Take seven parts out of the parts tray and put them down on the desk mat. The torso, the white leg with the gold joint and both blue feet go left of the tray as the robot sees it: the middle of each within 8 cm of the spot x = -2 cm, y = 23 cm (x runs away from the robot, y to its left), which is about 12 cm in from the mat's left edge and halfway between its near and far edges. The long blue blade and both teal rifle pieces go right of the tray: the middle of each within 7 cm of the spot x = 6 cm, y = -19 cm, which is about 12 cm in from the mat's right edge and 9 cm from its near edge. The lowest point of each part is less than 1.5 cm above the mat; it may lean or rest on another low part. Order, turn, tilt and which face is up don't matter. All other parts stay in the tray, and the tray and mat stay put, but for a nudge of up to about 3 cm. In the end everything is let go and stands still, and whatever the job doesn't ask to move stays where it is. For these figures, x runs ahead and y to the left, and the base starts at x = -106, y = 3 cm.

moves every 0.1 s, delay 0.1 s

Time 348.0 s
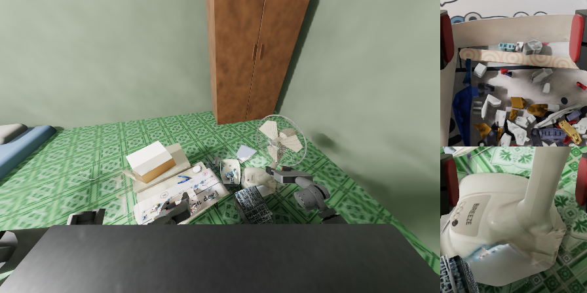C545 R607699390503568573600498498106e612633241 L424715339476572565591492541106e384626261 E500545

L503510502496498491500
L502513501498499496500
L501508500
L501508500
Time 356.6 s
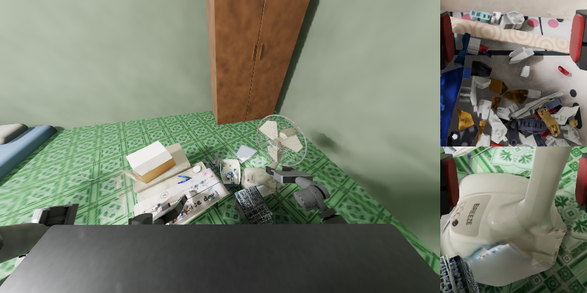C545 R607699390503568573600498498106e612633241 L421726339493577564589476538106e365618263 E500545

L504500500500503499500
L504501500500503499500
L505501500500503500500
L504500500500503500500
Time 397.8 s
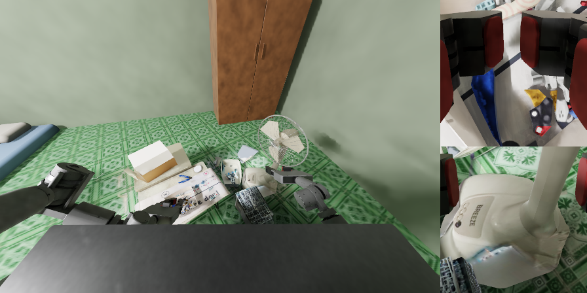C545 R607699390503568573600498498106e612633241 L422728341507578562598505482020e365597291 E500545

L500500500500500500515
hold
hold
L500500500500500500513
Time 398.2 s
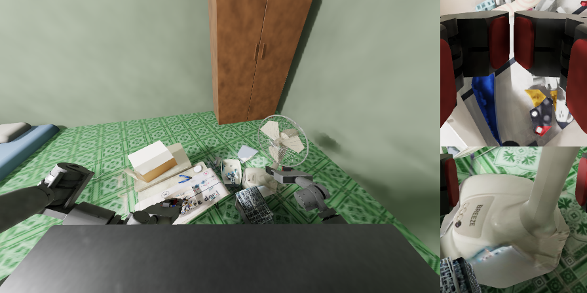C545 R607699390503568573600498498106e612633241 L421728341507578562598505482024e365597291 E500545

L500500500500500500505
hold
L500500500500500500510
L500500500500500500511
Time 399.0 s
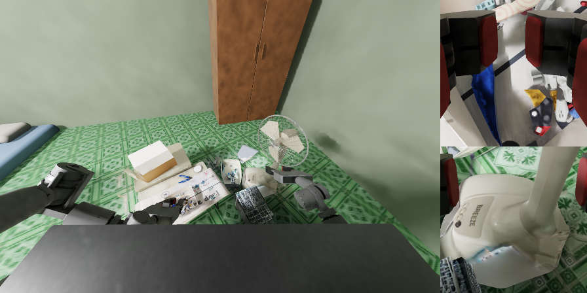C545 R607699390503568573600498498106e612633241 L422728341507578562598505482035e365597291 E500545

hold
L500500500500500500505
L500500500500500500517
hold
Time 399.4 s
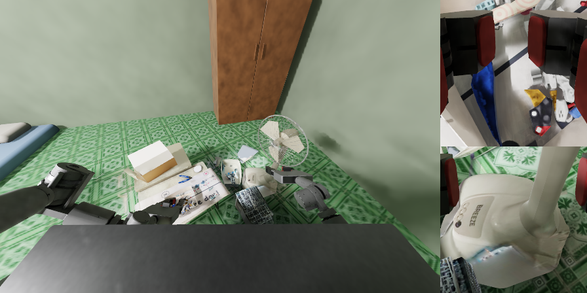C545 R607699390503568573600498498106e612633241 L422728341507578562598505482035e365597291 E500545

hold
L500500501500500500515
L500501500500500500505
hold
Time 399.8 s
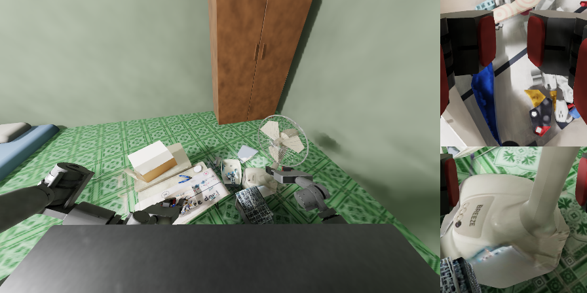C545 R607699390503568573600498498106e612633241 L422728341507578562598505482029e365597291 E500545

L500500500500500500508
L500500500500500500514
L500500500500500500495
hold
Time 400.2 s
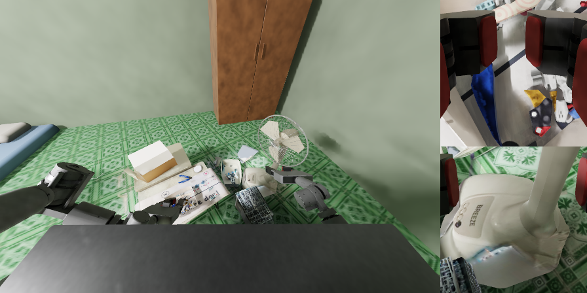C545 R607699390503568573600498498106e612633241 L422728341507578562598505482025e365597291 E500545

L500500500500500500513
L500500500500500499510
hold
L500500500500500500506
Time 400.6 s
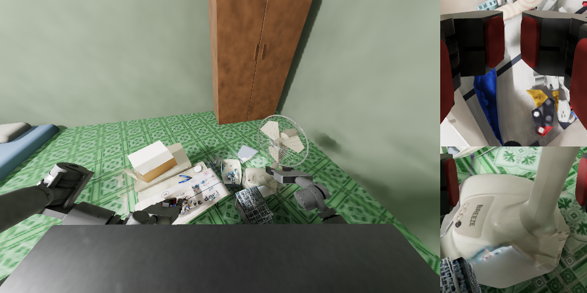C545 R607699390503568573600498498106e612633241 L421728341507578562598505483019e365597291 E500545

L501500500500500500519
hold
hold
L500500500500500500514
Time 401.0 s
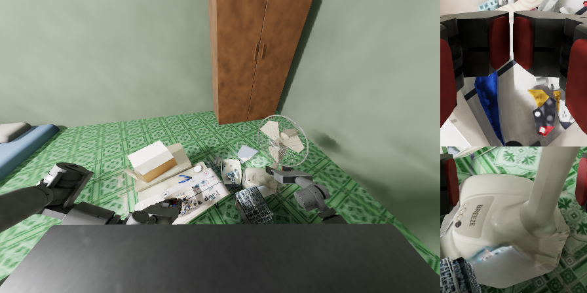C545 R607699390503568573600498498106e612633241 L421728341507578562598505483023e365597291 E500545

L500500500500500500505
hold
L500500500500500500506
L500500500500500500521
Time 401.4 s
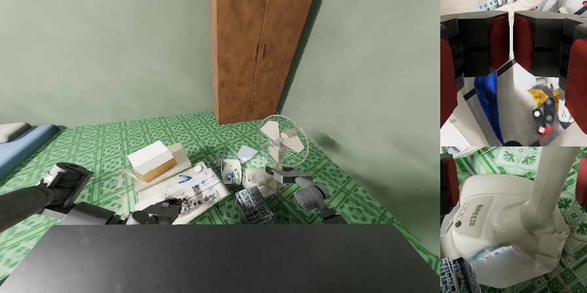C545 R607699390503568573600498498106e612633241 L421728341507578562598505483025e365597291 E500545

hold
hold
L500500500500500500513
L500500500500500500508
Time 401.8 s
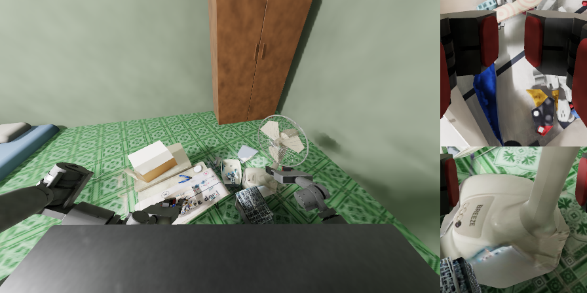C545 R607699390503568573600498498106e612633241 L421728341507578562598505482035e365597291 E500545

hold
hold
L500500500500500500519
L499500500500500500495
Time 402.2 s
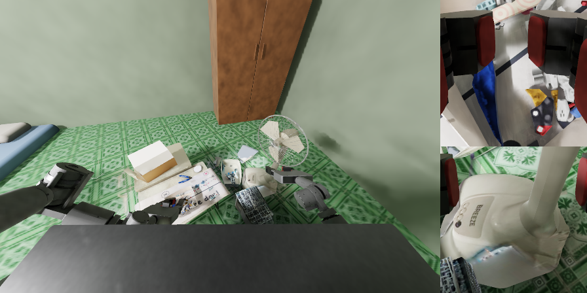C545 R607699390503568573600498498106e612633241 L421728341507578562598505482036e365597291 E500545

hold
L500500500500500500513
L500500500500500500510
hold
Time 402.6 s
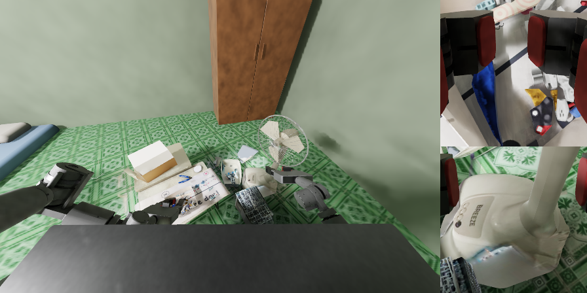C545 R607699390503568573600498498106e612633241 L421728341507578562598505482031e365597291 E500545

L500501500500500500506
L500501500500500500520
hold
hold
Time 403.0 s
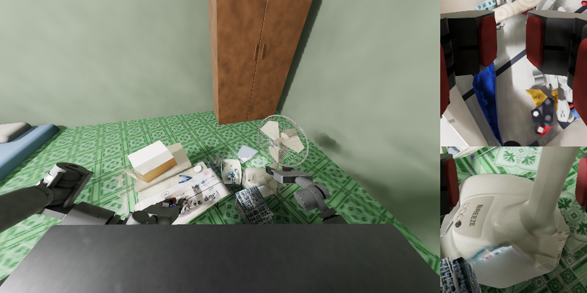C545 R607699390503568573600498498106e612633241 L421728341507578562598505482024e365597291 E500545

L500500500500500500513
L500500500500500500507
hold
L500500500500500500505
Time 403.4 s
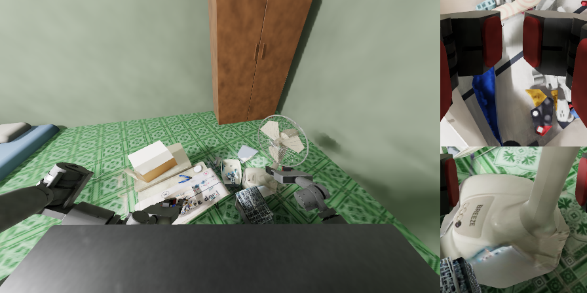C545 R607699390503568573600498498106e612633241 L421728341507578562598505482018e365597291 E500545

L500500499500500500524
hold
hold
L500500500500500500514
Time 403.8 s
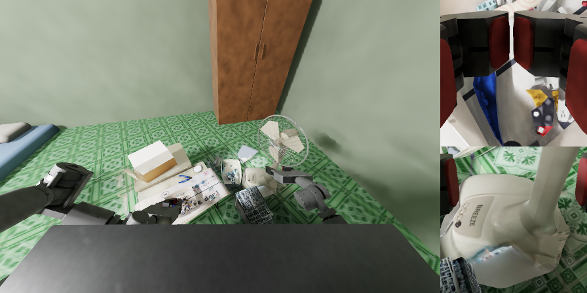C545 R607699390503568573600498498106e612633241 L421728341507578562598505482023e365597291 E500545

hold
hold
L501500500500500500506
L500500500500500500515
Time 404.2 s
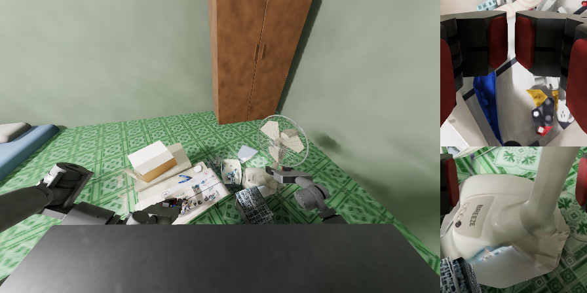C545 R607699390503568573600498498106e612633241 L421728341507578562598505482026e365597291 E500545

hold
hold
L500500500500500500509
L501500500500500500516
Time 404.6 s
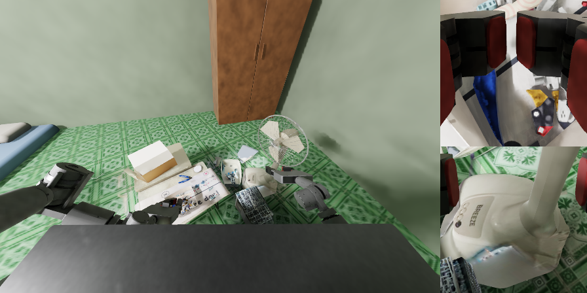C545 R607699390503568573600498498106e612633241 L421728341507578562598505482027e365597291 E500545

hold
hold
L500494500500500500515
L500488500
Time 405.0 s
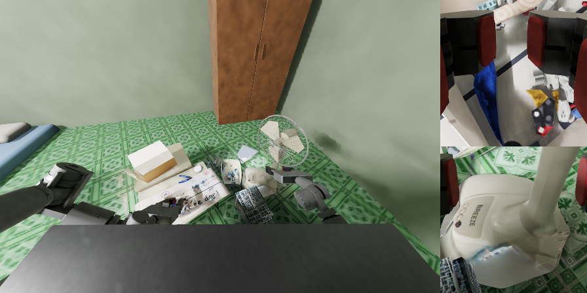C545 R607699390503568573600498498106e612633241 L421727341507578562598505482036e365596291 E500545

L500488501
L499488501500500500506
L500486500500500500517
L499486501500500500495
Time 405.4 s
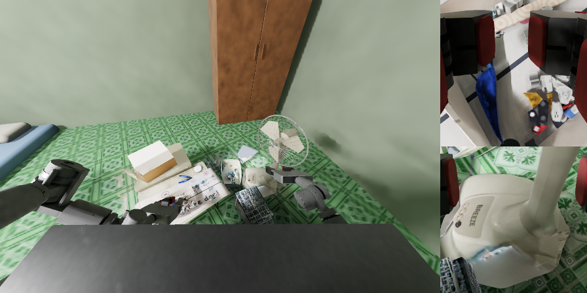C545 R607699390503568573600498498106e612633241 L422722341508578562598505482035e363594292 E500545

L500490500
L502495498499495498540
L504498495499491496540
L505498493499490496540
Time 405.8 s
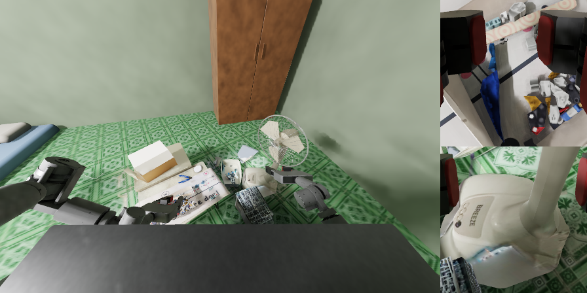C545 R607699390503568573600498498106e612633241 L421718341505578562599503487060e363592293 E500545

L506497493499490495540
L507498493499490494522
L506497494499490495505
L506497493499490495500
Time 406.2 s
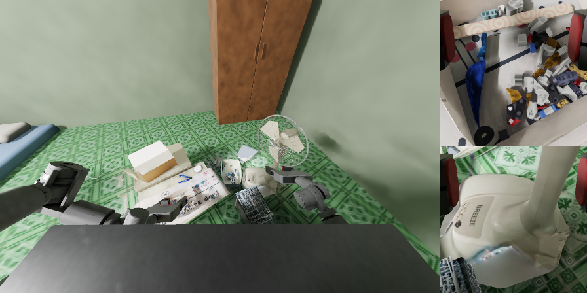C545 R607699390503568573600498498106e612633241 L423717338502579562600496502106e365597291 E500545

L505498493500489495500
L505498493501489495500
L506498493501490495500
L503503495500495497500
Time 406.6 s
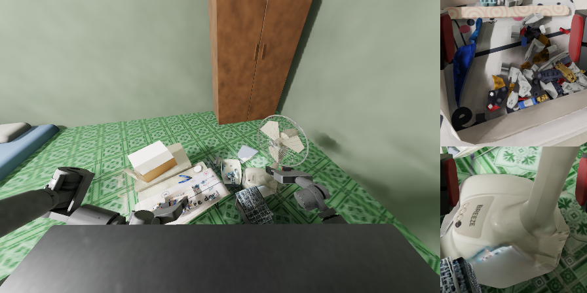C545 R607699390503568573600498498106e612633241 L426716335498579561598488518106e369602289 E500545

L500508497
L499508498
L498507498
L497504497
